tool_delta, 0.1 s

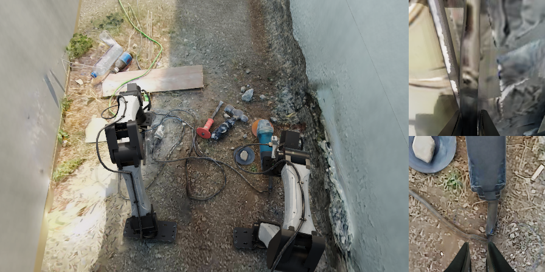R 262 850 320, 2 97 25, 100 0 -8, 15. L -275 964 569, -1 100 6, 100 1 -7, 15. Camera 1001, 1 88 48, 100 -1 0

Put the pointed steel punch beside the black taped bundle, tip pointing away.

R500500500500500500499 L504501467498506506485
